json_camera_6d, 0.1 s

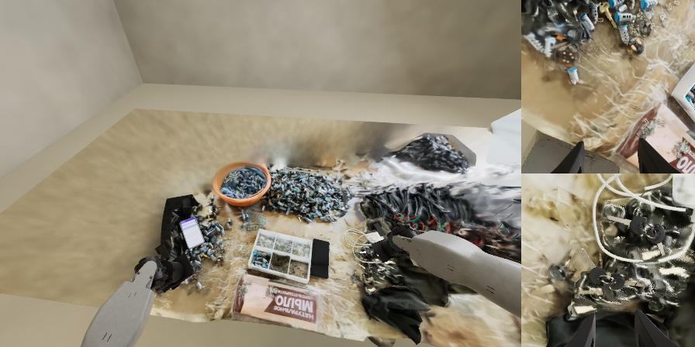R 466 316 833, 5 56 83, 95 -29 14, 27. L -250 335 726, 13 40 91, 81 -57 13, 36. Base. Head 0 42. Camera 951, 0 -74 -67
{"right": {"position": [0.466, 0.316, 0.833], "rotation": [-0.319, -0.775, 0.545, 0.947, -0.290, 0.142], "gripper": 0.027}, "left": {"position": [-0.250, 0.335, 0.726], "rotation": [-0.569, -0.720, 0.398, 0.812, -0.569, 0.131], "gripper": 0.036}, "base": [0.000, 0.000, 0.000], "head": [0.000, 0.735]}

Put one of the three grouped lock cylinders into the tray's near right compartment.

{"right": {"position": [0.466, 0.316, 0.833], "rotation": [-0.319, -0.776, 0.545, 0.947, -0.290, 0.141], "gripper": 0.026}, "left": {"position": [-0.250, 0.335, 0.726], "rotation": [-0.568, -0.720, 0.397, 0.812, -0.568, 0.131], "gripper": 0.036}, "base": [0.009, -0.003, 0.004], "head": [0.000, 0.735]}
